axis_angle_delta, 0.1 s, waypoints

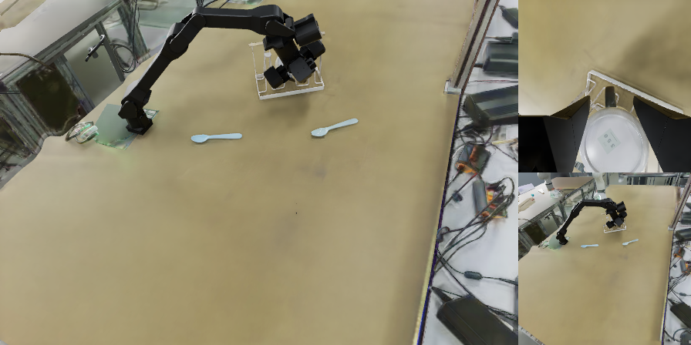R 461 287 117, 10 50 -86, -66 -62 -43, 51. Camera 799 -608 766, -34 56 -76, 91 41 -10

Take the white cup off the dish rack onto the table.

position: 0.0 2.8 -4.4; rotation: -0.07 -0.06 1.00 3.8; gripper: 4.4
